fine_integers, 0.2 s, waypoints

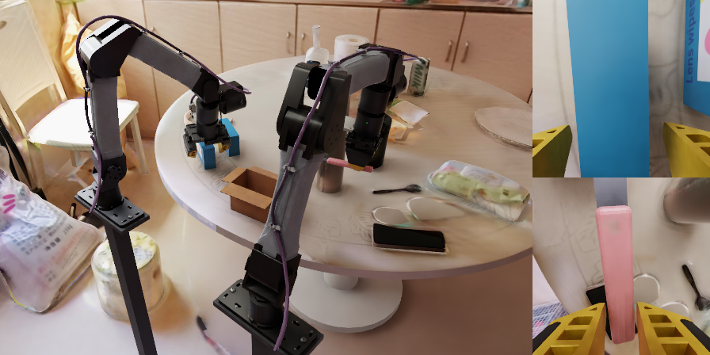R 363 -217 160, -3 8 -100, 96 29 0, 19. L 298 224 43, 16 29 -94, 88 -48 0, 66. Camera -427 -637 730, 61 54 -57, 66 -75 0
36254,-21701,15967,-18290,-24625,-746,1949,29798,22395,4345,-25303,-14995,-4341,6598

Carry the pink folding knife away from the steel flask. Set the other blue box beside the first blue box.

33613,-18697,15967,-19635,-23592,-789,672,29798,22395,8345,-25238,-14925,-4266,6670
